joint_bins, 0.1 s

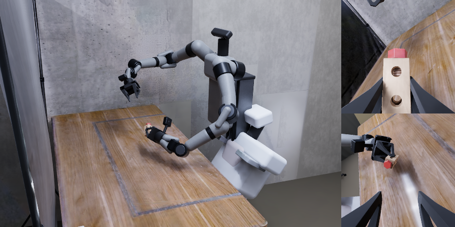R joints -39 58 -30 -105 55 41 -60, 479 -106 247, 3 87 -50, 86 -27 -43, 44. L joints -17 43 -39 -76 8 -61 -29, 443 87 121, 29 -96 2, -75 -24 -61, 29. Camera 892 1711 831, -31 -89 -34, -94 33 0

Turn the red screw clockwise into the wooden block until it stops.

128 128 128 129 128 128 127 126 128 128 128 128 128 128 128 0
